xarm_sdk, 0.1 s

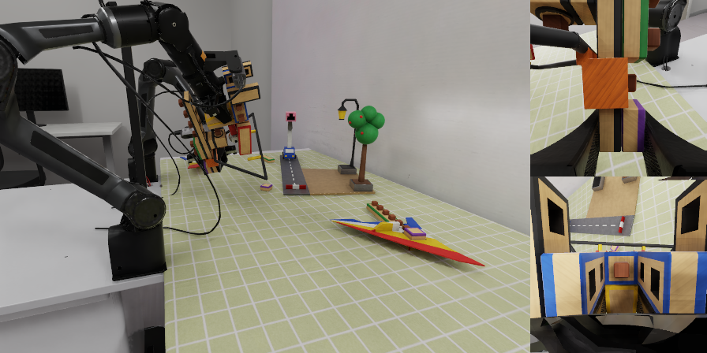R 193 -166 269, 55 45 -70, -7 -81 -58, 31. L 178 -55 110, -21 -91 -37, -94 29 -19, 31. Camera 32 -842 319, 35 89 -28, 93 -36 1
right.set_servo_cartesian([193.3, -166.2, 268.7, -140.5, -24.4, -23.9])
right.set_gripper_position(265)
left.set_servo_cartesian([178.0, -54.8, 109.9, -152.5, -65.3, -132.6])
left.set_gripper_position(268)

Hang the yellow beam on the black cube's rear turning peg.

right.set_servo_cartesian([197.4, -161.4, 261.7, -140.4, -24.2, -24.1])
right.set_gripper_position(0)
left.set_servo_cartesian([177.9, -54.7, 109.8, -152.5, -65.2, -132.7])
left.set_gripper_position(0)
